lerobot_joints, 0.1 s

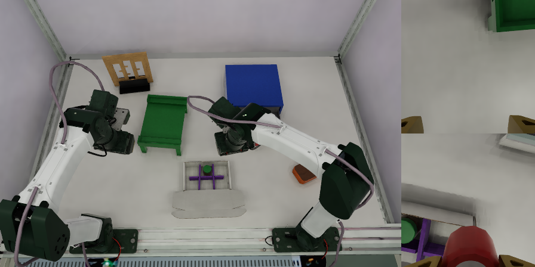R joints 44 93 76 -60 5 31, 253 -78 126, 22 8 -97, 23 -97 -3, 29. L joints -12 73 64 -66 0 -1, 250 256 153, 26 -5 -97, -17 -98 0, 47. Camera -168 6 954, 50 0 -87, -1 -100 -1
{"right_j1.pos": 44.5, "right_j2.pos": 93.3, "right_j3.pos": 76.1, "right_j4.pos": -60.1, "right_j5.pos": 5.5, "right_j6.pos": 31.3, "right_grip.pos": 31, "left_j1.pos": -11.5, "left_j2.pos": 72.5, "left_j3.pos": 63.9, "left_j4.pos": -66.4, "left_j5.pos": -0.2, "left_j6.pos": -1.5, "left_grip.pos": 51}

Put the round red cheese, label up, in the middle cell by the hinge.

{"right_j1.pos": 50.1, "right_j2.pos": 91.6, "right_j3.pos": 75.9, "right_j4.pos": -62.2, "right_j5.pos": 10.4, "right_j6.pos": 43.3, "right_grip.pos": 24, "left_j1.pos": -11.5, "left_j2.pos": 72.5, "left_j3.pos": 63.9, "left_j4.pos": -66.4, "left_j5.pos": -0.2, "left_j6.pos": -1.5, "left_grip.pos": 51}
